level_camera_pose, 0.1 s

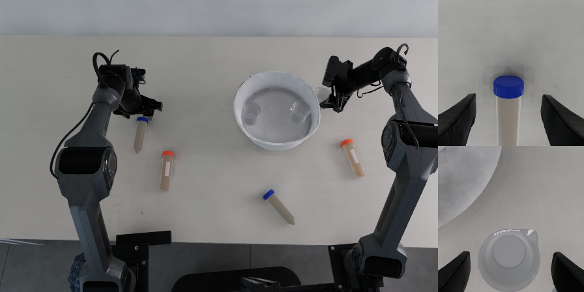R 310 892 503, -41 90 13, 32 1 95, 73. L -254 892 441, 1 100 4, 100 0 -10, 61. Camera 959, -2 94 35, 100 2 0
R578723376459590513532501595073 L436723360501600504600500490061

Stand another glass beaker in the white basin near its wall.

R575725376459590514531500595074
